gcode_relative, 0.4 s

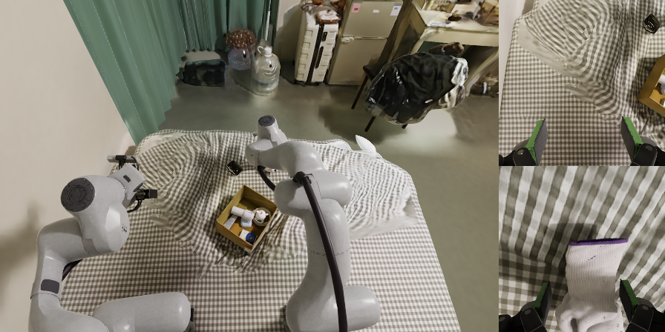R 723 -156 51, 10 -9 -99, 28 -95 12, 82. L 351 320 412, 48 1 -88, 1 -100 -1, 88. Camera -90 -16 1215, 56 -3 -83, -3 -100 1

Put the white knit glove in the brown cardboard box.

T1 G91 G1 X0.0 Y-0.4 Z0.4 A0.0 B0.0 C0.0 S82.2
